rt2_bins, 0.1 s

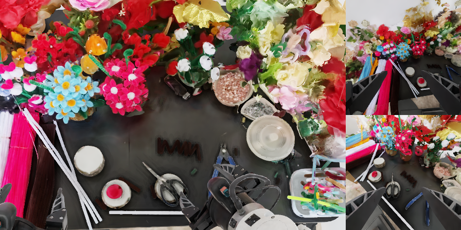R 268 -26 122, 58 43 -69, 61 -79 1, 82. L 239 261 241, 78 -11 -62, -14 -99 0, 81. Camera 100 34 1057, 31 -1 -95, -3 -100 0

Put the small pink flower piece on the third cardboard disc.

0 128 110 132 130 124 114 0 128 128 128 128 128 128 0
